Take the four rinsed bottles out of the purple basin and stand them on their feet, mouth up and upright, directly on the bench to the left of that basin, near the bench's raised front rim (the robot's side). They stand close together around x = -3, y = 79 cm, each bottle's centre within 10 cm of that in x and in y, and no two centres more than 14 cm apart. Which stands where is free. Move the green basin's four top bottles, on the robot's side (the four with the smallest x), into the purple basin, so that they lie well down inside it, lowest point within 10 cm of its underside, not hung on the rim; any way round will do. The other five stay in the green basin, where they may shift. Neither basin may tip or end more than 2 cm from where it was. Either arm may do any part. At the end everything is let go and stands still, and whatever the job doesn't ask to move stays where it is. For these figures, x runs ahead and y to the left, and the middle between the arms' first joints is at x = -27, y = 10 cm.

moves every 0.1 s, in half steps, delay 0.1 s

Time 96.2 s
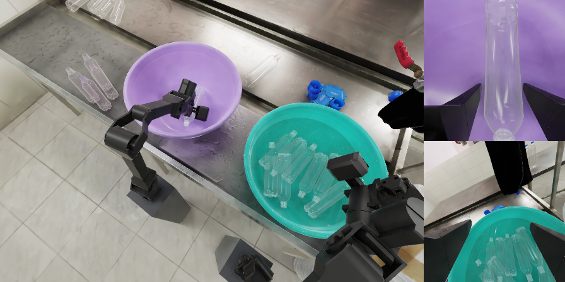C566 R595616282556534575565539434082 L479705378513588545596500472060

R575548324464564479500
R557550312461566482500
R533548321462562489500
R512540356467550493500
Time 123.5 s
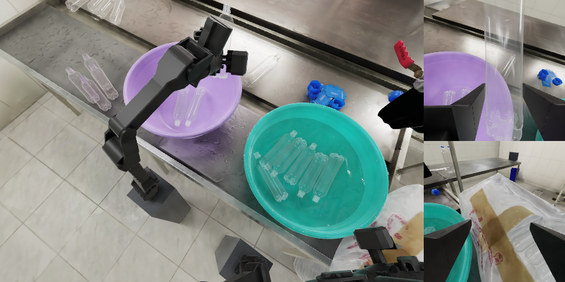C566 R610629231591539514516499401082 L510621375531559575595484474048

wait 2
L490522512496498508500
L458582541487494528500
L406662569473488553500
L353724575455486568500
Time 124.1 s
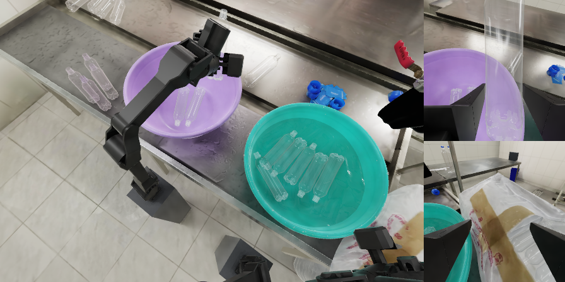C566 R610629231591539514516499401082 L504632380521566572597495477048

L311752548439488572500
L294744505430490565500
L303712465429494550500
L344660443440496533500
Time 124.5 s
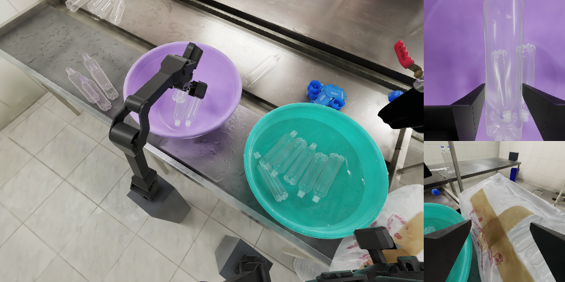C566 R610629231591539514516499401082 L466678385480590538593530478048

L403594451461498517500
L463538475483500506500
L493506494
hold
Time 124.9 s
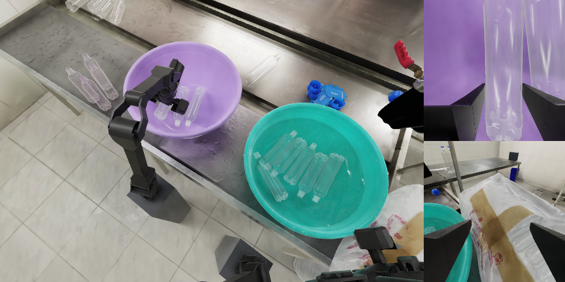C566 R610629231591539514516499401082 L449695378470594516590534471048

hold
hold
L500506500
L499510503
L499512503
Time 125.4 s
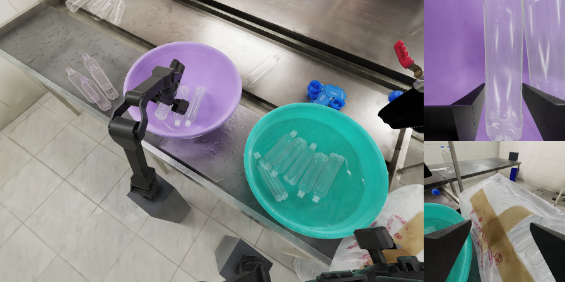C566 R610629231591539514516499401082 L450695378470594516590534471048

L496510501
L498510501
L498510501
L498510501
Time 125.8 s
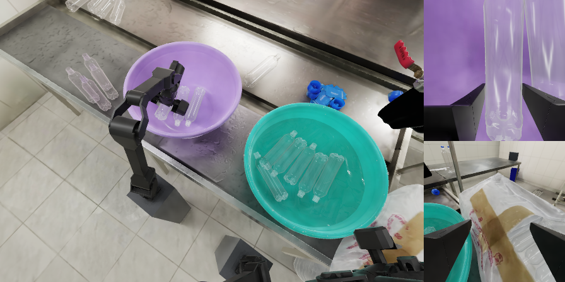C566 R610629231591539514516499401082 L449697378470594517590534472048

L498510501
L498510501
L498510501498500501500
L498512501
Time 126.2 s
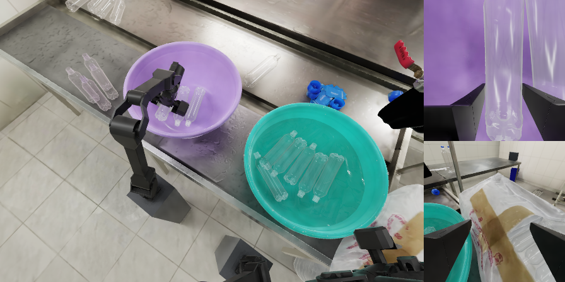C566 R610629231591539514516499401082 L449699378470594516590534471048

L498510501
L498508501
L498506501498500501514
L500504500498500501513
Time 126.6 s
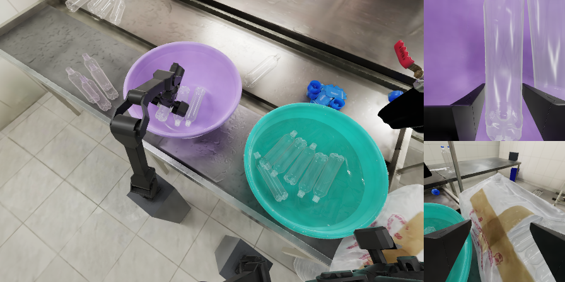C566 R610629231591539514516499401082 L449700379470594516590534471051

L500502500500500500507
hold
hold
hold
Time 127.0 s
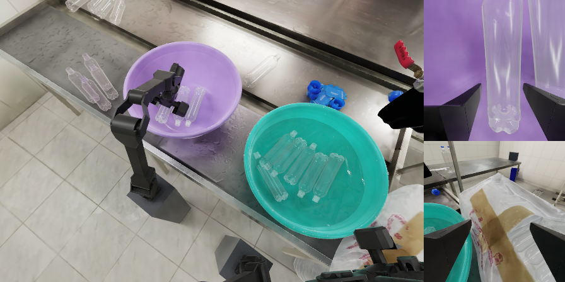C566 R610629231591539514516499401082 L449701379469594516590534471060

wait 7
R500508511502496506500
R497530542511490519500
R487556580520484537500
R471578609524480553500
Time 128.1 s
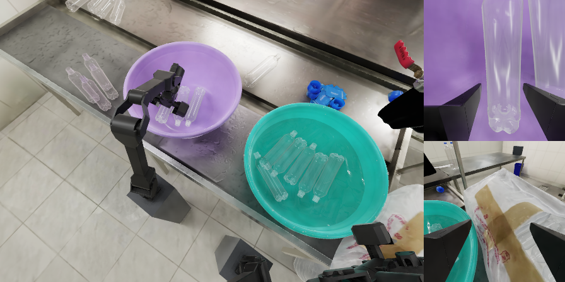C566 R609633236586546520520505402082 L449701378469594516590534471060

R449586620521480562500
R432584615516482565500
R423574597507486559500
R431558571499492549500
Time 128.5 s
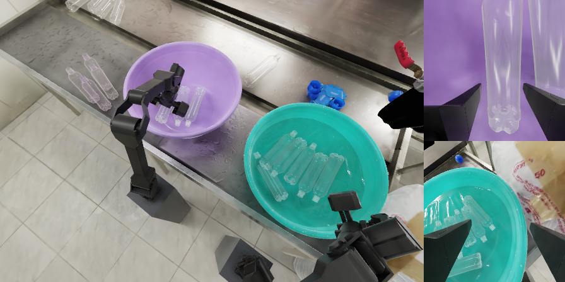C566 R598650259557574536525527407082 L449701378469594516590534471060

R453536541497496531500
R482514515498498511500
R497502503
hold
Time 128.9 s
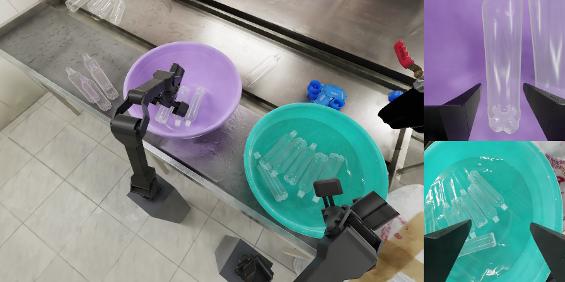C566 R589656266541583537522530407082 L449701378469594516590534471060

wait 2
R501500502501502502500
R499506509501506508500
R494516519503510518500
R491526527502514529500
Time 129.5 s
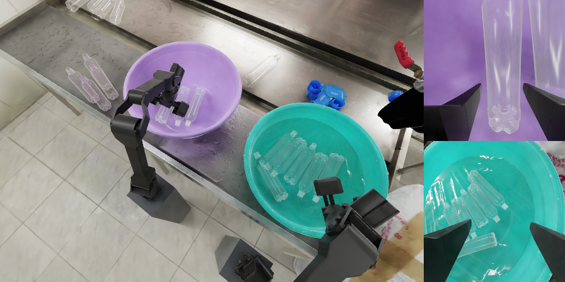C566 R589657267539584536519531407082 L449701378469594516590534471060

R489532534501520536500
R485536540499524543500
R480542544496530546500
R475548548493534550500
